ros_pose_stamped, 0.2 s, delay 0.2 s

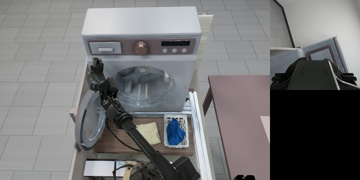R 273 160 419, 92 40 -2, 15 -31 94, 25. Camera -201 -3 927, 59 5 -80, 3 -100 -4
pose: {position: {x: 0.2732, y: 0.1599, z: 0.4191}, orientation: {x: 0.489, y: 0.520, z: 0.644, w: 0.276}}
gripper: {position: 0.0254}

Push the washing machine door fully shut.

pose: {position: {x: 0.2502, y: 0.1807, z: 0.4101}, orientation: {x: 0.511, y: 0.548, z: 0.649, w: 0.131}}
gripper: {position: 0.0000}
